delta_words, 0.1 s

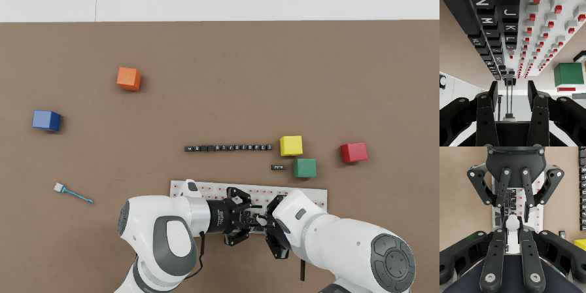R 101 718 -95, -35 94 2, 6 0 100, 15. L 91 789 -90, 82 57 -5, 6 1 100, 42. Camera 867, 0 99 11, 100 0 0

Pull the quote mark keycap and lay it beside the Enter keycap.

R right 0 close 15 L left 2 down 1 near 3 tipaway 0 open 1
